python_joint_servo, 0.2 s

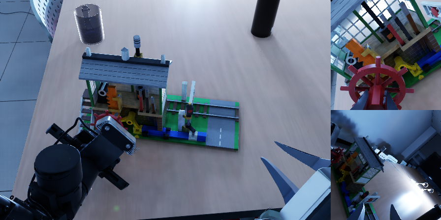R joints 43 21 12 15 6 -45, 211 -136 236, 79 61 7, 41 -60 69, 24. L joints -33 98 25 64 -17 40, 373 128 102, 95 -26 -18, -31 -70 -65, 16. Camera -55 22 601, 70 -2 -72, -3 -100 0
right.servo_j([0.750, 0.366, 0.202, 0.268, 0.096, -0.786])
right.gripper.move(0.024)
left.servo_j([-0.575, 1.710, 0.437, 1.118, -0.289, 0.693])
left.gripper.move(0.016)

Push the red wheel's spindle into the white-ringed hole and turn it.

right.servo_j([0.566, 0.292, 0.206, 0.155, -0.130, -0.567])
right.gripper.move(0.025)
left.servo_j([-0.521, 1.836, 0.402, 1.430, -0.291, 0.765])
left.gripper.move(0.000)
